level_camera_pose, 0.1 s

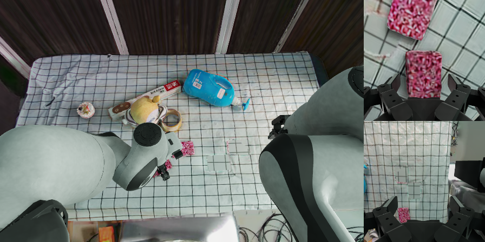R 242 549 158, 2 100 2, 3 2 -100, 85. L -84 841 200, 0 100 0, 49 0 -87, 78. Camera 872, 0 91 42, 100 0 0
R561637290502600502503502400085 L479710300500600500549500413078

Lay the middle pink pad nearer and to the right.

L479710300500600500549500413038
